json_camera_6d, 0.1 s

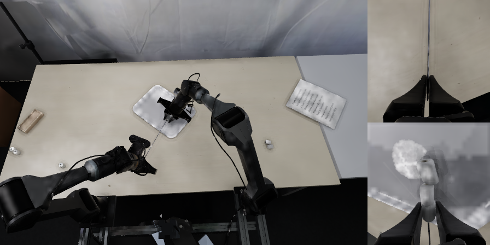R -71 -18 1013, -45 52 73, 83 55 12, 18. L -166 161 866, 10 24 97, 92 35 -18, 2. Camera 925, 0 -46 -89
{"right": {"position": [-0.071, -0.018, 1.013], "rotation": [0.336, -0.655, 0.677, 0.827, 0.549, 0.121], "gripper": 0.018}, "left": {"position": [-0.166, 0.161, 0.866], "rotation": [0.381, -0.905, 0.190, 0.920, 0.350, -0.178], "gripper": 0.002}}

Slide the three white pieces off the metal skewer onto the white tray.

{"right": {"position": [-0.070, -0.018, 1.017], "rotation": [0.331, -0.666, 0.668, 0.833, 0.540, 0.125], "gripper": 0.017}, "left": {"position": [-0.180, 0.187, 0.856], "rotation": [0.389, -0.899, 0.201, 0.918, 0.358, -0.172], "gripper": 0.000}}
